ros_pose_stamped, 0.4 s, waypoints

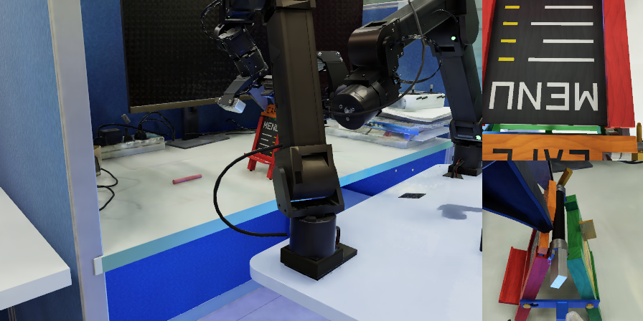R 184 70 156, 92 -19 -35, -19 -98 1, 26. L 308 53 156, -13 -50 -86, 98 -22 -2, 59. Camera -294 702 267, 71 -65 -26, -68 -74 0
right_pose: {position: {x: 0.1844, y: 0.0697, z: 0.1555}, orientation: {x: 0.818, y: -0.077, z: 0.567, w: 0.061}}
right_gripper: {position: 0.0261}
left_pose: {position: {x: 0.3075, y: 0.0528, z: 0.1562}, orientation: {x: 0.749, y: 0.605, z: -0.217, w: 0.160}}
left_gripper: {position: 0.0592}

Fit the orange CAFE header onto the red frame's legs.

left_pose: {position: {x: 0.3073, y: 0.0543, z: 0.1516}, orientation: {x: 0.750, y: 0.605, z: -0.215, w: 0.162}}
left_gripper: {position: 0.0182}
